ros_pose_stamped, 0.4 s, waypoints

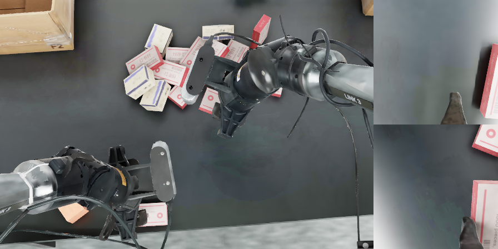R 279 -43 78, 10 27 -96, 93 -37 0, 38. L 131 107 49, 3 -18 -98, -99 -15 0, 54. Camera -3 -1 853, 31 3 -95, -3 -100 -4
right_pose: {position: {x: 0.2792, y: -0.0431, z: 0.0780}, orientation: {x: -0.818, y: -0.557, z: -0.121, w: 0.085}}
right_gripper: {position: 0.0380}
left_pose: {position: {x: 0.1305, y: 0.1074, z: 0.0495}, orientation: {x: 0.754, y: -0.650, z: 0.070, w: 0.059}}
left_gripper: {position: 0.0537}

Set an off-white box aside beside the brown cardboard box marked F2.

right_pose: {position: {x: 0.2051, y: -0.0125, z: 0.0725}, orientation: {x: -0.767, y: -0.631, z: -0.094, w: 0.069}}
right_gripper: {position: 0.0313}
left_pose: {position: {x: 0.2021, y: 0.1711, z: 0.0791}, orientation: {x: 0.913, y: -0.381, z: 0.081, w: 0.122}}
left_gripper: {position: 0.0692}
